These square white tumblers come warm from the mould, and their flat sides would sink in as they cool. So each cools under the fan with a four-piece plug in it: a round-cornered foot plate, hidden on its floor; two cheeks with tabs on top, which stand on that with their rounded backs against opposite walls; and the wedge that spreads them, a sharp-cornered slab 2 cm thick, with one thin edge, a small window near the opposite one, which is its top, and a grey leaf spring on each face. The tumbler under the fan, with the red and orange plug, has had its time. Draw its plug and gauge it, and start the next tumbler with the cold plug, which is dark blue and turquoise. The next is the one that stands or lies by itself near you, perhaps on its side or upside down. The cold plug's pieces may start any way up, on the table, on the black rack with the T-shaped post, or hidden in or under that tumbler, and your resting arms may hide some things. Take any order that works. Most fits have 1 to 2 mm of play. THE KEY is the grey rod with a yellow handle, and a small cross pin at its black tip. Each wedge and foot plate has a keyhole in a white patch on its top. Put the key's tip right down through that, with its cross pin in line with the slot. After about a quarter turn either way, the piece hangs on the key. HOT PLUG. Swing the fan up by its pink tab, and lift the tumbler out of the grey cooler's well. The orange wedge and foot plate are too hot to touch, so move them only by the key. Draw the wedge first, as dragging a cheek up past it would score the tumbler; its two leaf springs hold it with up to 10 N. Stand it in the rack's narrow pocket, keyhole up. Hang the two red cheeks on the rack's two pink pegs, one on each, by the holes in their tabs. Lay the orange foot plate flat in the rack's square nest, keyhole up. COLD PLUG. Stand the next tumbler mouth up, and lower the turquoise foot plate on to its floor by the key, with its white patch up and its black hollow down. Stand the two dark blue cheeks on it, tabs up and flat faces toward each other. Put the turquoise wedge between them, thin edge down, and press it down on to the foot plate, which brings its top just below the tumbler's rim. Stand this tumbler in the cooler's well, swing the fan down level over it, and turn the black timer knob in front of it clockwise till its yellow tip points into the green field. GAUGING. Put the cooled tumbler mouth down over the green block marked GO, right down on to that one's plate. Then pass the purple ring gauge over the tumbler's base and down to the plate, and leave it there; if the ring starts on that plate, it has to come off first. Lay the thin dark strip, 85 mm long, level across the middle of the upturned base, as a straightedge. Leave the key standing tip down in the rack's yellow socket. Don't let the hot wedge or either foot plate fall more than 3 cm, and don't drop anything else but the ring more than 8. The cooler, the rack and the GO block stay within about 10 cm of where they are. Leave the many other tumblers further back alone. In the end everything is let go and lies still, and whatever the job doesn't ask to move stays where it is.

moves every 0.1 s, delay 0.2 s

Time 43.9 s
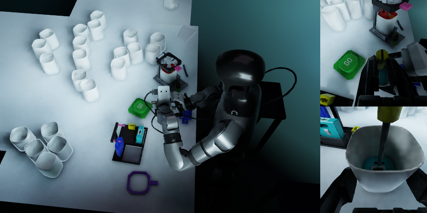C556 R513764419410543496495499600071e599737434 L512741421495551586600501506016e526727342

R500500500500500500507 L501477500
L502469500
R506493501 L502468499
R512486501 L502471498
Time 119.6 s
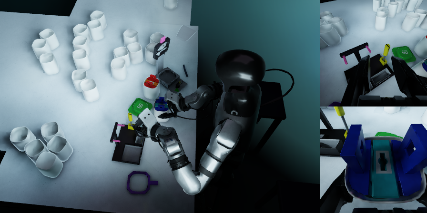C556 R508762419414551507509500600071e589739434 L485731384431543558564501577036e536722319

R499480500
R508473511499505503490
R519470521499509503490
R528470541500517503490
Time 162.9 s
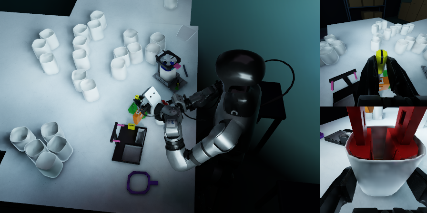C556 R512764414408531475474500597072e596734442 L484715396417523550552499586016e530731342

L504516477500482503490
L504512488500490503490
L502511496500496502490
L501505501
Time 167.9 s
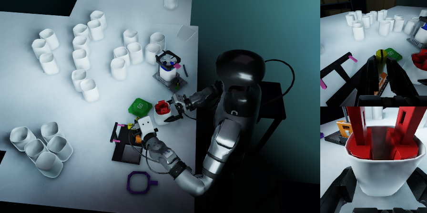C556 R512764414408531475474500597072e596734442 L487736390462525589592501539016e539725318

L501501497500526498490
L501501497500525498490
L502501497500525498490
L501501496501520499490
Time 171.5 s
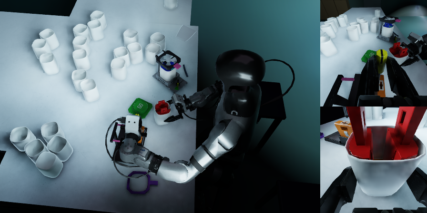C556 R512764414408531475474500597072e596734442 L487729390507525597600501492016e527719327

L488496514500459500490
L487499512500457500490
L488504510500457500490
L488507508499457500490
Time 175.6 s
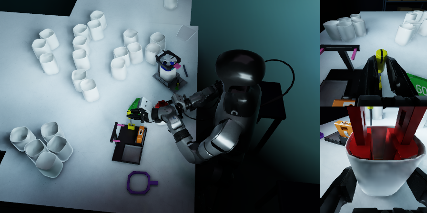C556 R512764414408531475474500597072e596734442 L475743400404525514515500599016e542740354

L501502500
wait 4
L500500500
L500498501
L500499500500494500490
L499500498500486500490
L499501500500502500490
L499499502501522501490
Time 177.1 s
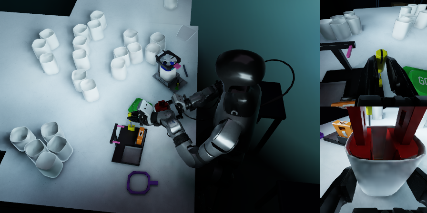C556 R512764414408531475474500597072e596734442 L475746399406528520522503598016e542741350

L497493503503499503490
L497491503503499503490
L497490503503500503490
L498489503503500503490
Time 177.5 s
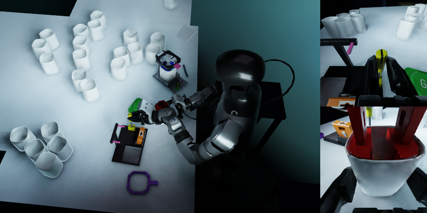C556 R512764414408531475474500597072e596734442 L475747400405529514516503599016e543741353

L498489503503500503490
L497489502503500503490
L498490502503500503490
L498491502503500502490
L498493502502500502490
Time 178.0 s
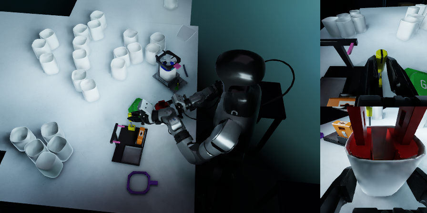C556 R512764414408531475474500597072e596734442 L475747400405528514515502599016e542741354

L499496502
hold
hold
L500503500
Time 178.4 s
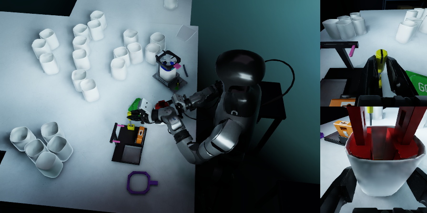C556 R512764414408531475474500597072e596734442 L475745400405526514515501599016e542741354

L500506501
L500509501
L501512501
L502511500
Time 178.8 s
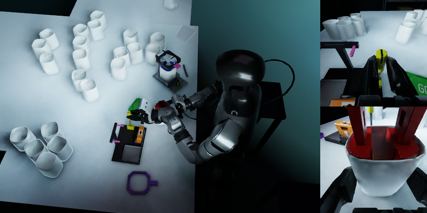C556 R512764414408531475474500597072e596734442 L474745400404525514515500599016e542741354

L502509500
L502506500
L502506499
L502506499
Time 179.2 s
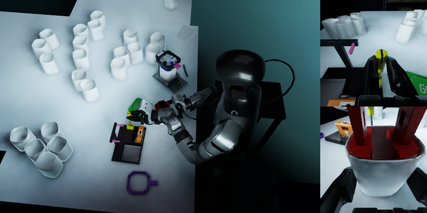C556 R512764414408531475474500597072e596734442 L474746400404525514515500599016e543741354

L502506499
L502505499
L502504500
L501504500
L501503500
L501502499
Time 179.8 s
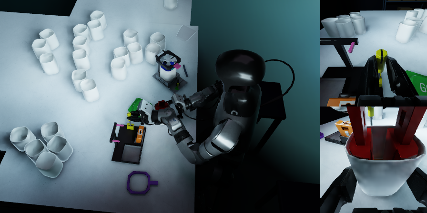C556 R512764414408531475474500597072e596734442 L474747400404525514515500599016e543741354

hold
hold
hold
hold
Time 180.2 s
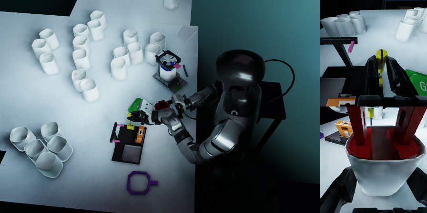C556 R512764414408531475474500597072e596734442 L475748400404526515515500599016e543741354

L500500500500500500514
L499500500500500500514
L499499500501500500511
L499498499
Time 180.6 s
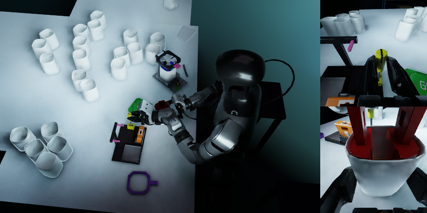C556 R512764414408531475474500597072e596734442 L475748400405526515516501599022e543741354

L498498499
L498498499
hold
hold
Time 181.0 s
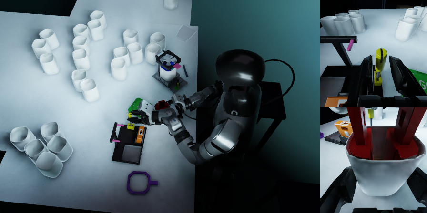C556 R512764414408531475474500597072e596734442 L475748400405526515516500599028e543741354

hold
L505495500
L510491499
L518486497
L523484497
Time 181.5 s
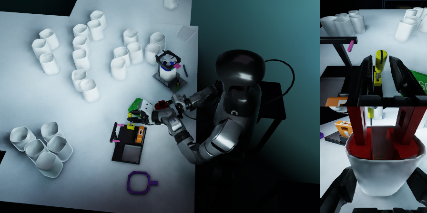C556 R512764414408531475474500597072e596734442 L475747400405526515516499599028e543741353

L525479494500511499500
L524475492501522498500
L526481487502534496517
L529488487504541495517
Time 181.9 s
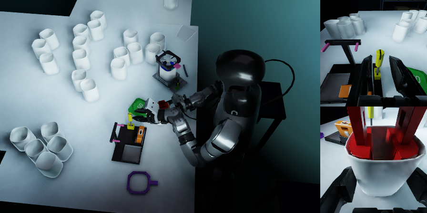C556 R512764414408531475474500597072e596734442 L483740397407526524525500597028e546741345

L542506488504544499510
L552515492505545504500
L559511506507544508500
L559501519509543511500e523489481
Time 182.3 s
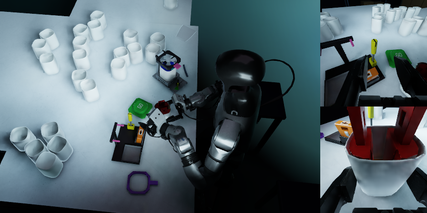C556 R512764414408531475474500597072e596734442 L497744392432530567569495572045e550736325

L545505534507536507500e503505505
L530515539503529504500
L514515527500517501500
L508513510498507499500
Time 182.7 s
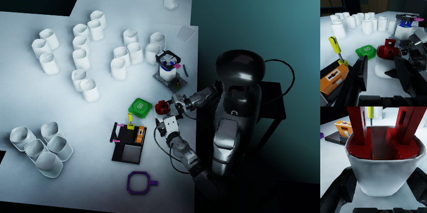C556 R512764414408531475474500597072e596734442 L512744400463517591593499538045e556733318

L503508499
L501504499
L500503498
L500503498
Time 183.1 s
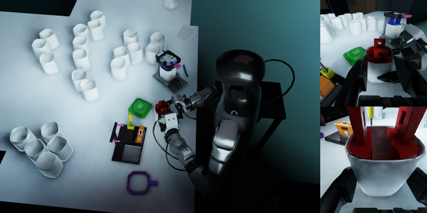C556 R512764414408531475474500597072e596734442 L514746405473517595596500528045e553736322

L500502498
hold
hold
hold
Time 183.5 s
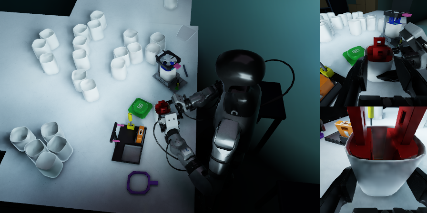C556 R512764414408531475474500597072e596734442 L515747405473518595596499528045e553736322

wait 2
L499502510500501500500
L497504519500502500500
L497506522
L498508518
L499505510499501500471
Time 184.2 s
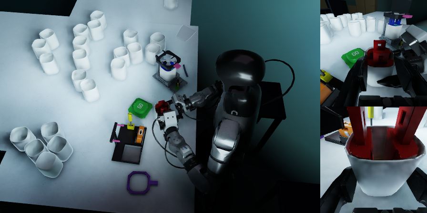C556 R512764414408531475474500597072e596734442 L513747409474517595596499527045e551737325

L500503505499501500471
L501501502499501500482
L501500501499500500489
L501500501500500500489
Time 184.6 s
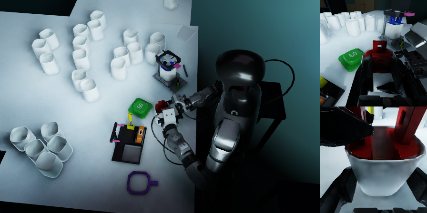C556 R512764414408531475474500597072e596734442 L513749412474518595597499526028e550738328

L501500501500500500489
hold
hold
hold
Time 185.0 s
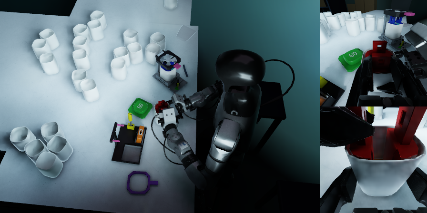C556 R512764414408531475474500597072e596734442 L513749412474518595596499526028e550738328

hold
L500492502
L499485504
L499469503
L498456502
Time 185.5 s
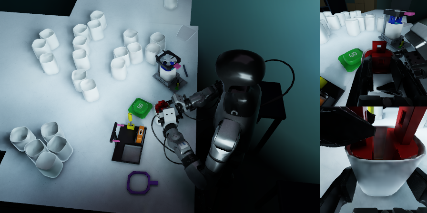C556 R512764414408531475474500597072e596734442 L513748413474519595596499526028e549738328

L499453500
L500457500
L496465488503497500490
L493470476505494501490
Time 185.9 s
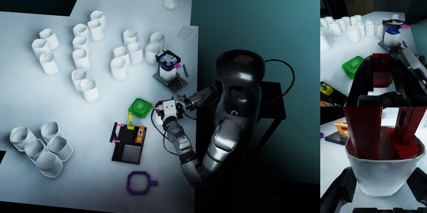C556 R512764414408531475474500597072e596734442 L513735414475519595597500526028e544736328

L481472462508488502490
L472469455511484502490
L459474446513476503490
L453480440514471503490
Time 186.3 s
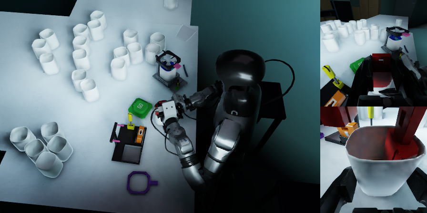C556 R512764414408531475474500597072e596734442 L510728405467516593594498534028e546734324

L451493434511464502490
L452502430509459502490e537512507
L456512430497458503490e527510508
L458518430487460504490
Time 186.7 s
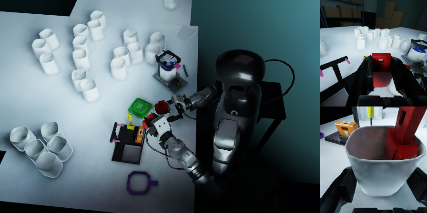C556 R512764414408531475474500597072e596734442 L496725385437505577576489564028e557734319

L463526452484462499490
L466532473490462494490
L471534498495471492490
L475536509496479491490
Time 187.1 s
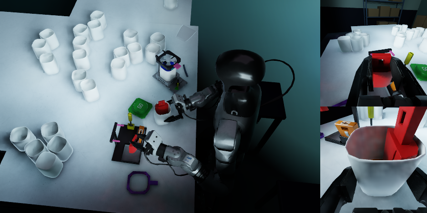C556 R512764414408531475474500597072e596734442 L480733364406511533533497594028e561739325

L482531511496488494490
L487525511496493496490
L489516506497497499490
L488509504
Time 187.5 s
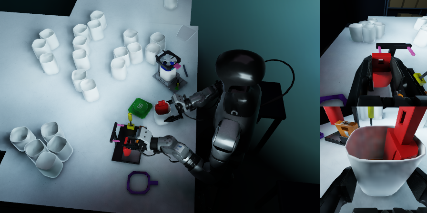C556 R512764414408531475474500597072e596734442 L473743368403520515515498599028e555743335

L492503501
L496499502
L498496502
L499495502
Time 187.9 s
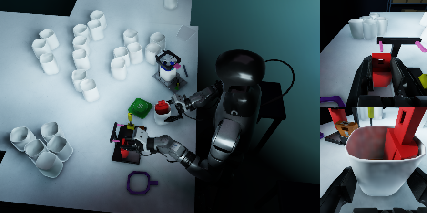C556 R512764414408531475474500597072e596734442 L470748368403523512513500599028e553743337

L499496502
L500497501
L500498501
hold
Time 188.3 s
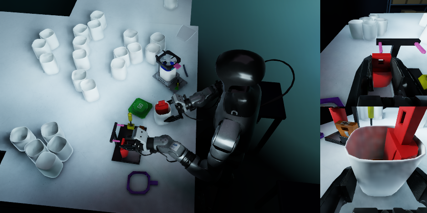C556 R512764414408531475474500597072e596734442 L470747369403522513513500599028e553743338

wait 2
L497499500501500501490
L494498501501500502490
L492499501
L492501500
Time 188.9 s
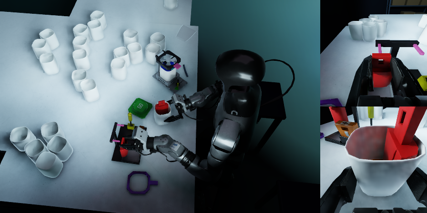C556 R512764414408531475474500597072e596734442 L469746369403520513513500599028e553743338

L492502500
L492502499
L491502499
L492501500
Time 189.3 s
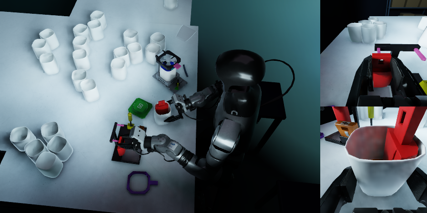C556 R512764414408531475474500597072e596734442 L467746370403519513513499599028e551743339

L491501500
L492501500
L494501500
L497501499
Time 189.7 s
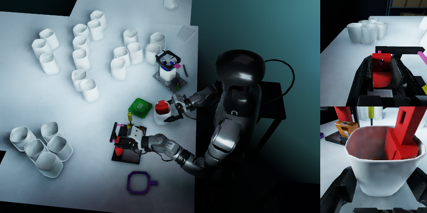C556 R512764414408531475474500597072e596734442 L464746370403519513513499599028e549743340

hold
hold
hold
hold
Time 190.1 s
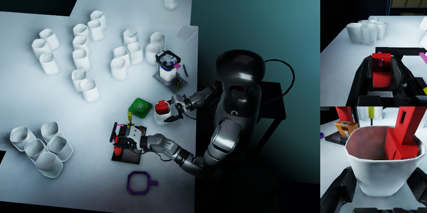C556 R512764414408531475474500597072e596734442 L463746370403519513513499599028e548742340

hold
L499499499500500500514
L499499499500499500512
L500500499500499500509
L501502499
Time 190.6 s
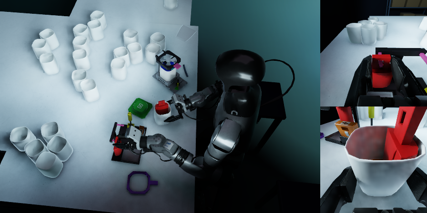C556 R512764414408531475474500597072e596734442 L463746370403519513513499599034e548742340

L501502500
L501502500
L501502500
hold
L506498499
